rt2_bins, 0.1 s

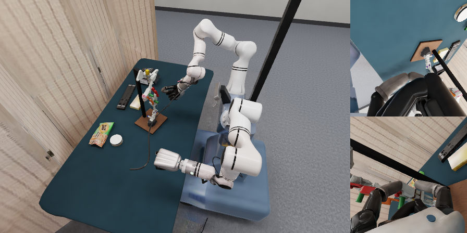R 426 -71 234, 97 19 -14, -2 -53 -85, 20, tips 14 96 117, 4 117 149, -8 77 94, -25 82 78, -43 76 77. L 296 374 228, 31 -62 -73, 91 -3 41, 0, tips 14 98 106, 43 103 135, 34 76 79, 51 74 70, 61 81 51. Camera 133 785 1053, 15 -63 -76, -97 -24 0

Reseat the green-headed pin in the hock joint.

0 122 140 125 134 130 125 190 128 128 128 128 128 128 128 128 128 128 128 128 128 128 128 128 128 128 128 128 128 255 128 128 128 128 128 128 128 128 128 128 128 128 128 128 128
